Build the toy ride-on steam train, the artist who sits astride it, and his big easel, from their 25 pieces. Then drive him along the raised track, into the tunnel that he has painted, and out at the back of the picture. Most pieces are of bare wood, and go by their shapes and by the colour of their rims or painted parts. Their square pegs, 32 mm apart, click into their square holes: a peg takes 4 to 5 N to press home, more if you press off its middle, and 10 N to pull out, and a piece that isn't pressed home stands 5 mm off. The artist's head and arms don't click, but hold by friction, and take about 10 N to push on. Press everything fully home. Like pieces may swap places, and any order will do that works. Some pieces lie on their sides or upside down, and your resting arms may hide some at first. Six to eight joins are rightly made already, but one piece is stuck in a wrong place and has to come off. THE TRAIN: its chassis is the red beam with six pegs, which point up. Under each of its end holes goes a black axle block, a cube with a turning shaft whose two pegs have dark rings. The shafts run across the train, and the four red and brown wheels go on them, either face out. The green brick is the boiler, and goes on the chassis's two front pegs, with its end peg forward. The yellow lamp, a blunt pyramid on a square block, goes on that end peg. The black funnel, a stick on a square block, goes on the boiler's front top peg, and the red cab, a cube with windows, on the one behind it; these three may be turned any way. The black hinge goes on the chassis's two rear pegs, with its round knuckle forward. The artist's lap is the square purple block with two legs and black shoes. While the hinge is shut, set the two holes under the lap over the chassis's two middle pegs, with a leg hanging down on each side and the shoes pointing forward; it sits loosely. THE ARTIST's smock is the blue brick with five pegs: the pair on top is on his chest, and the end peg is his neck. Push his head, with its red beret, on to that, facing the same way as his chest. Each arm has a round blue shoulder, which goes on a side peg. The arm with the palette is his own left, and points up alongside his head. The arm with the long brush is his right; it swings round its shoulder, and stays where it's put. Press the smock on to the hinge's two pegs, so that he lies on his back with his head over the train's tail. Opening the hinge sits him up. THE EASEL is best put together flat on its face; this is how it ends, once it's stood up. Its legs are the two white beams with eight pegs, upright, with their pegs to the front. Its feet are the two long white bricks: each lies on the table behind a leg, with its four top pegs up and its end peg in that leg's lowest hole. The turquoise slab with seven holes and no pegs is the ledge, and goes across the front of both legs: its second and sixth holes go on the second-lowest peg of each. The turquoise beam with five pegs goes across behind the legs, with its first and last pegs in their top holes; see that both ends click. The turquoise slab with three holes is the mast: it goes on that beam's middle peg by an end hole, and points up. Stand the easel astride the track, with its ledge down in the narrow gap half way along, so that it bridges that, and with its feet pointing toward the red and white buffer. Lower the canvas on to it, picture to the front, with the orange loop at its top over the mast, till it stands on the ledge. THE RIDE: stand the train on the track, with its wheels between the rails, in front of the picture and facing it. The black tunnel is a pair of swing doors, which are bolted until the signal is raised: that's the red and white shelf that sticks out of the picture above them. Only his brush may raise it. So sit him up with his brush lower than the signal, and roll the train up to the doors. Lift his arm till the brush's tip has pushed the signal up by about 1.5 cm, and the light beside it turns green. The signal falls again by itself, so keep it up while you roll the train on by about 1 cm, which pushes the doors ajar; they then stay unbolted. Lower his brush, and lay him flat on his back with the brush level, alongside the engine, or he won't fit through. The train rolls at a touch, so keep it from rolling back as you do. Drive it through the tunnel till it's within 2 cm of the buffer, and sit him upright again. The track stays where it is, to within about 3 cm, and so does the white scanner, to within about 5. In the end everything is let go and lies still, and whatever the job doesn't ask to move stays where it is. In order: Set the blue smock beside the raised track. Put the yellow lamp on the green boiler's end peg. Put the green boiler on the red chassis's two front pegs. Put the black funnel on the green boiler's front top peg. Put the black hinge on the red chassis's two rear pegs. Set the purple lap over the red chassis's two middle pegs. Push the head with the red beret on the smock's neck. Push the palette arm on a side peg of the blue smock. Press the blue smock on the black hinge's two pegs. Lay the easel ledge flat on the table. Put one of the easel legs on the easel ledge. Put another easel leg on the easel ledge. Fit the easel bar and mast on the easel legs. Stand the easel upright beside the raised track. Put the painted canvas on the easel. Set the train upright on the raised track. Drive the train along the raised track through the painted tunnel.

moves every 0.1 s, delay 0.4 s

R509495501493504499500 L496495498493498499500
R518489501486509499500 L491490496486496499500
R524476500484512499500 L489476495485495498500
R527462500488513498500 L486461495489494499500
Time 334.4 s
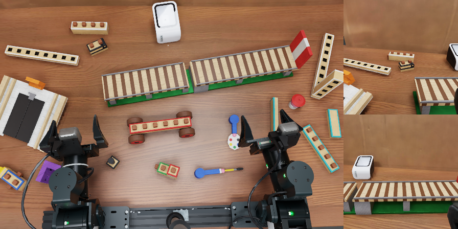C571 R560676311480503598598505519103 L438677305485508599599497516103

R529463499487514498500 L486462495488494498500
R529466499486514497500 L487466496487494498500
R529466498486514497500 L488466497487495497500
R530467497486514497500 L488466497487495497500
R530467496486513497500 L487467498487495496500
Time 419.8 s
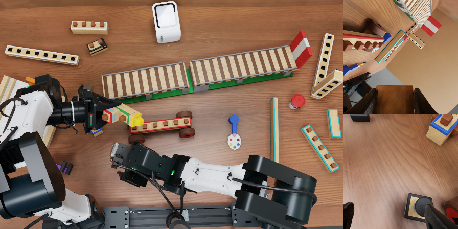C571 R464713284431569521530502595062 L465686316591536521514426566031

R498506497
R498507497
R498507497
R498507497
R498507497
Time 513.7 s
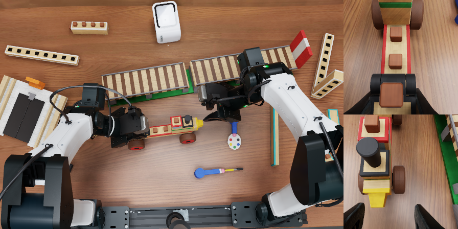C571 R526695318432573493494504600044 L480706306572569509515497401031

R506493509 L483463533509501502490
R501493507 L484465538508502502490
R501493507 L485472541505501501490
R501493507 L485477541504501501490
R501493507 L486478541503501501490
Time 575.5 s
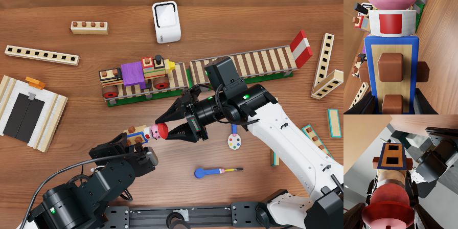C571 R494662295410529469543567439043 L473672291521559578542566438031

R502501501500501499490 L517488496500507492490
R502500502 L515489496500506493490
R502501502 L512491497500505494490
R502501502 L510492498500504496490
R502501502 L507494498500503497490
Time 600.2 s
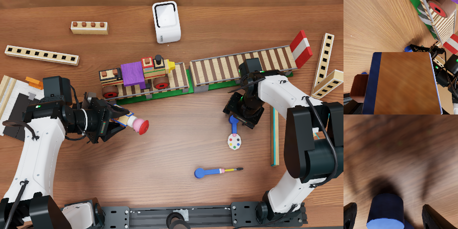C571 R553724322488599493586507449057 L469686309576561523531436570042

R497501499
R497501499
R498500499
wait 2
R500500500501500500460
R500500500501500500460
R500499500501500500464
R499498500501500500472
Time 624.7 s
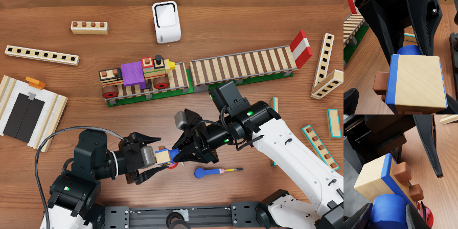C571 R504674285414542470492547588030 L493680284588539528532497405068

R524485531506514502490 L496484493505512497500
R527484532506515501490 L505487499502512499500
R526485529506514501490 L509490500496509501500
R528484528506514500490 L510496498489507503500
R531485527506515500490 L509500498485505505500
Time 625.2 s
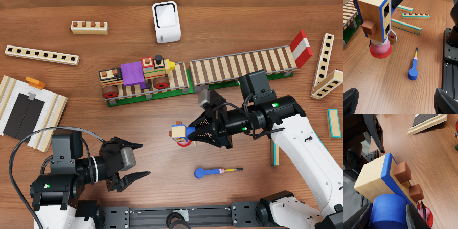C571 R514670298409541491510544589030 L484676280588541525531492405068

R530485525506514500490 L507503500483503506500
R532485523506514500490 L507505501482502507500
R534484522506515499490 L508506501482502508500
R533485520506514499490 L508506500483502508500
R534484518506514499490 L508506500483501510487
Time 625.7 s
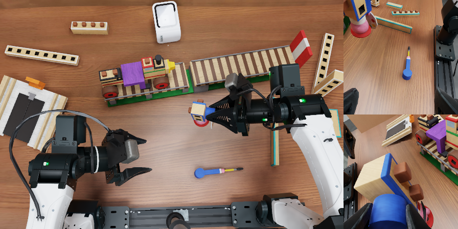C571 R526666309409540513530539587030 L486672282587548513523485404068

R537485517506515498490 L509507500482501511487
R535485515506514498490 L508508500483501511494
R536484513506514498490 L509509500484500512500
R539485512506515498490 L510510500484501513500
R536486510505514498490 L509510500485500512500
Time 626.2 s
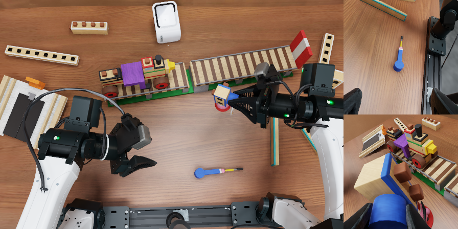C571 R540662317414539534548535580030 L490674284581559500523468408056

R537485508505514497490 L510512500485500514500
R539484506505515497490 L511512499485500515500
R537484505505514497490 L511511500487500514500
R522488503504508497490 L512515500487499517500
R510492502503503498490 L515517499486499521500
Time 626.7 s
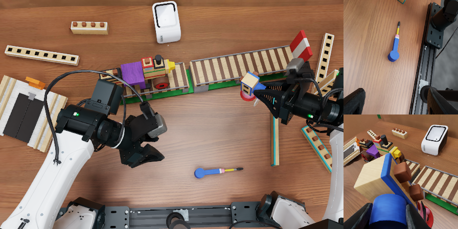C571 R556659321424538553565531570030 L494676287570570488528457414056

R503494502 L518520499486499524500
R503494502 L518523499487498526500
R503495502 L519525499490498527500
R503495502 L519526498492498528500
R503495502 L520528496495498529500
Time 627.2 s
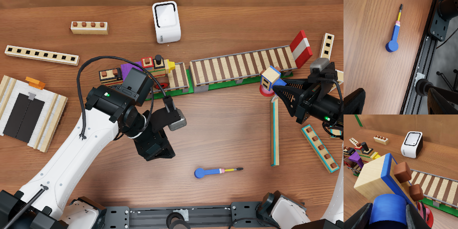C571 R564656322432537563573528563030 L501680288553581475537452421056

R503495502 L520529495497498529500
R503495502 L521531493500498529500
R503496501 L521532492502497530500
R502497501 L520533490505498530500
L520534489508498529500
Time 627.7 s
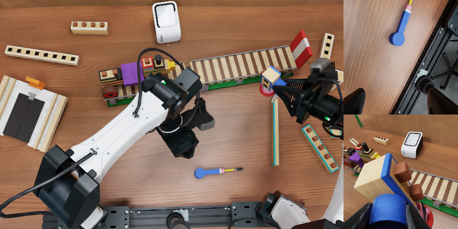C571 R564656322432537563573528563030 L512689288523592467550460424056

L518534488510498527500
L515531488511498524500
L510527490510498520500
L502525493508498515500
L495523495505499511500
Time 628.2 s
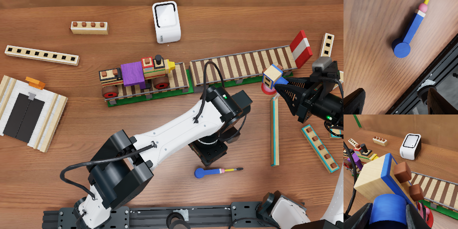C571 R565655323432536564573526563030 L524700284491596473559483421056

L492521496503499508500
L491521494501500507500
L489523491500501508500
L487524489499501509500
L487524489499501509500
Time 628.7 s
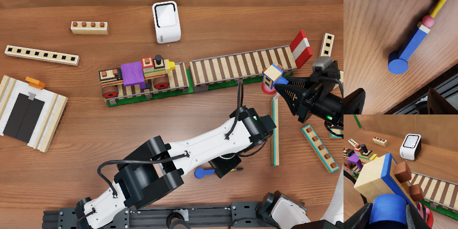C571 R565654323432536564573526563030 L528707283479596482561499421056

L487524489499501509500
L487522489498501508500
L487519490498501508500
L487517490498501508500
L488516491498501507500
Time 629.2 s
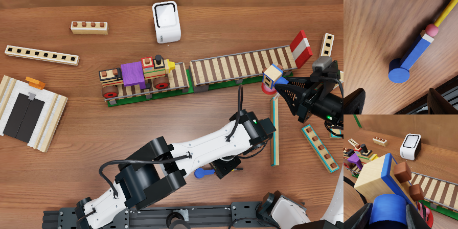C571 R565654323432536564573526563030 L528710282478596484562501421056

L488516491498501507500
L488515490498501507500
L488514490498501507500
L488514491498502507500
L488514491498502507500
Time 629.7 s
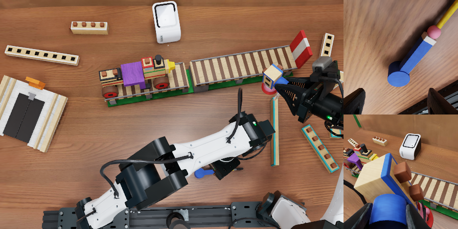C571 R565654323432537564573526563030 L528712282477596484562502421056

L488514491498502507500
L488514491498502507500
L488514491498502507500
L488514491498502507500
L491511493498501506500
L495507496499501503500
L498503498
L498501499
hold
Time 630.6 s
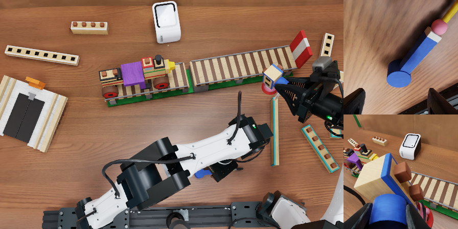C571 R565654323432537564573526563030 L526715280473595483561503421056

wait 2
L498507497
L498513496
L497515495499499501500
L497509496
L497509497
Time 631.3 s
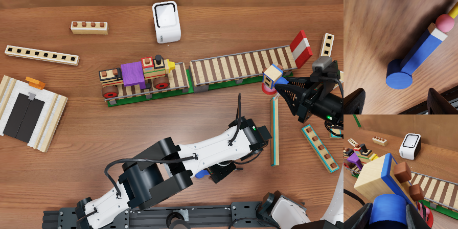C571 R565654323432537564573526563030 L525716280472594483560504420056

L497509497
L497510497
L497510496
L497511496
L496510496
